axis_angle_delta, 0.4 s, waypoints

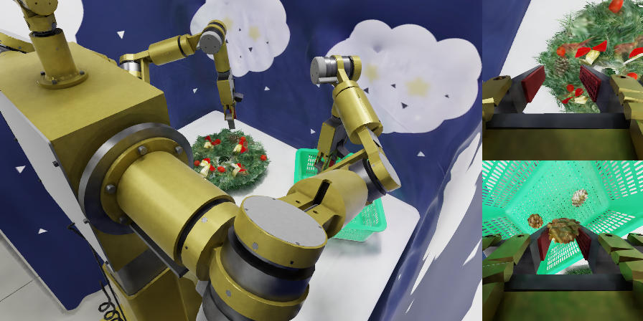R 563 -210 150, 1 2 -100, -100 9 -1, 36. L 567 199 155, 13 -5 -99, -77 -63 -7, 54. Camera -141 -504 813, 56 52 -65, 68 -73 0

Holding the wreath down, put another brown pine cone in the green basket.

right position: 0.3 -0.7 0.0; rotation: -0.92 -0.25 -0.30 1.4; gripper: 2.6
left position: -0.2 -0.2 0.0; rotation: -0.52 0.56 -0.65 0.3; gripper: 5.5
